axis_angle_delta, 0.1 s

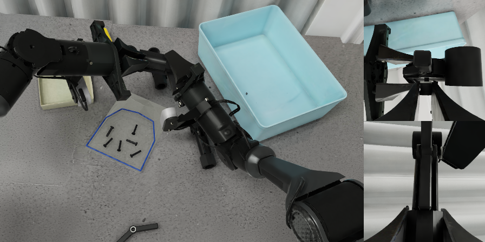R 456 -51 167, 80 57 19, -18 -6 98, 30. L 432 17 197, 42 -77 -48, 91 38 18, 10. Camera 0 -3 714, 50 -10 -86, -2 -99 11

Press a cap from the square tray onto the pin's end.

right rotation: 0.57 -0.81 0.16 0.1; gripper: 0.0
left position: 0.1 0.0 -0.3; rotation: 0.03 0.70 0.72 0.6; gripper: 0.0
